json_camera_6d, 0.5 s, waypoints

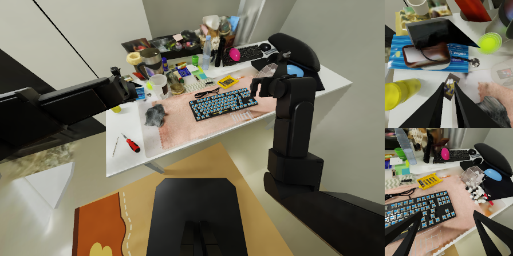R 303 -181 453, 10 -43 90, 99 -4 -13, 99. L -305 -150 538, -18 -4 98, 94 -30 16, 19. Base. Camera 447, 0 -50 -86
{"right": {"position": [0.303, -0.181, 0.453], "rotation": [-0.092, -0.903, -0.420, 0.990, -0.039, -0.132], "gripper": 0.099}, "left": {"position": [-0.305, -0.150, 0.538], "rotation": [-0.287, -0.954, -0.088, 0.941, -0.298, 0.161], "gripper": 0.019}, "base": [0.000, 0.000, 0.000]}

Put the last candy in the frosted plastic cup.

{"right": {"position": [0.303, -0.181, 0.453], "rotation": [-0.092, -0.903, -0.420, 0.991, -0.039, -0.132], "gripper": 0.099}, "left": {"position": [-0.271, -0.197, 0.483], "rotation": [0.198, -0.974, 0.107, 0.979, 0.202, 0.034], "gripper": 0.000}, "base": [0.000, 0.000, 0.000]}
